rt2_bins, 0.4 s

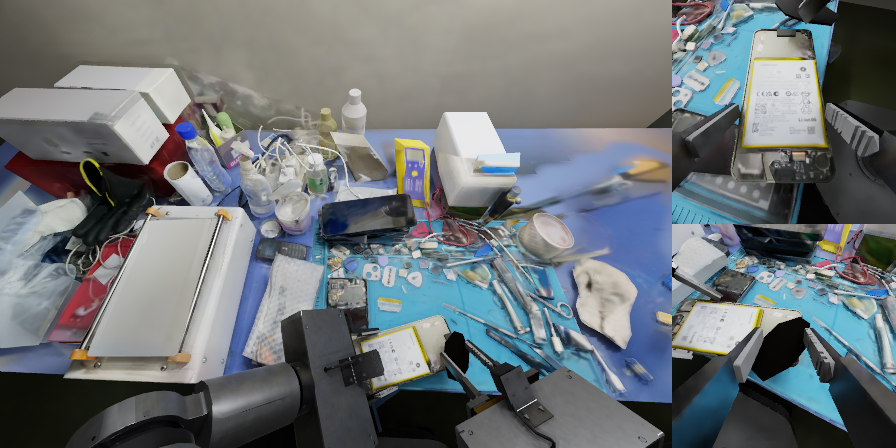R 450 -67 78, 67 30 -68, 40 -92 -2, 35. L 443 41 52, 19 -66 -73, -96 -28 0, 73. Camera 434 93 466, 50 4 -86, 3 -100 -3

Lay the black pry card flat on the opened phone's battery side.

0 128 128 128 128 128 128 150 126 117 122 129 128 125 48
